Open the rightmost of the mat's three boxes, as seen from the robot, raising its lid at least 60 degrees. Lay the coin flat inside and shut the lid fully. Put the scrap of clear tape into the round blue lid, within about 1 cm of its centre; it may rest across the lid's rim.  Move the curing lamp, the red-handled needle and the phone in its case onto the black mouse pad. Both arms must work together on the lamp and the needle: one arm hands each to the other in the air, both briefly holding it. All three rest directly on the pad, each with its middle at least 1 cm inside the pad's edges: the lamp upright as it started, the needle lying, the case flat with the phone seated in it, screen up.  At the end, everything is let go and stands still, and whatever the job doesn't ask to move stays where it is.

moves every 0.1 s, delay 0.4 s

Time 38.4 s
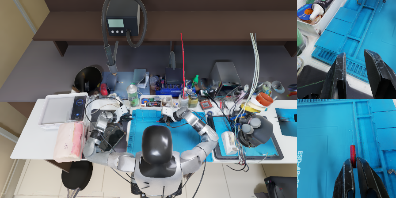C555 R510735374424565504510506599005e572706336 L472730380580553528533501406020e426707321

L528504495499513502500
L527503496499513502500
L519503497499509502500
L515503497499507502500
L514501498500506501500
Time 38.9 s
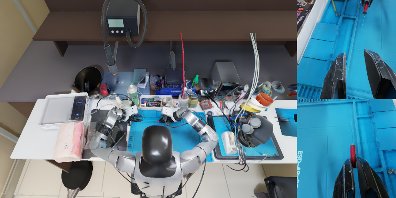C555 R510735374424565504510506599005e572706336 L487731377583555510511501401020e431710329

L513500499500506501500
L511500499500505501500
L510500499500504501500
L510499499500504500500
L510498499501504500500
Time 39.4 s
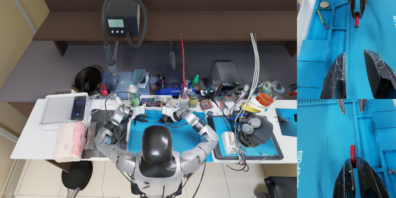C555 R510735374424565504510506599005e572706336 L495732376583556498498499400020e436711336

L509498499501504500500
L507498499501504500500
L504498500
L503498501
L503497501
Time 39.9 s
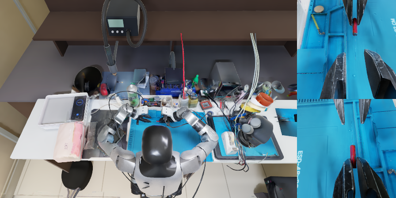C555 R510735374424565504510506599005e572706336 L499732375582557493492499400020e438711338

L503497500
L502497500
L502497500
L501498500
hold
